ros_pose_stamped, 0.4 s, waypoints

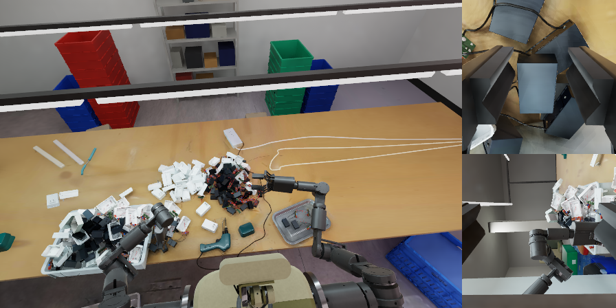R 537 -87 364, 23 97 -1, -3 0 -100, 75. L 412 410 39, -6 15 -99, -98 17 8, 38. Camera -98 48 1245, 69 -4 -73, -9 -100 -3
right_pose: {position: {x: 0.5369, y: -0.0872, z: 0.3638}, orientation: {x: -0.703, y: 0.091, z: -0.071, w: 0.701}}
right_gripper: {position: 0.0753}
left_pose: {position: {x: 0.4116, y: 0.4097, z: 0.0391}, orientation: {x: -0.639, y: 0.765, z: 0.077, w: 0.028}}
left_gripper: {position: 0.0379}

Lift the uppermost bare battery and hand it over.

right_pose: {position: {x: 0.5360, y: -0.0852, z: 0.3630}, orientation: {x: -0.703, y: 0.091, z: -0.070, w: 0.702}}
right_gripper: {position: 0.0775}
left_pose: {position: {x: 0.4158, y: 0.4096, z: 0.0415}, orientation: {x: -0.636, y: 0.767, z: 0.074, w: 0.034}}
left_gripper: {position: 0.0392}
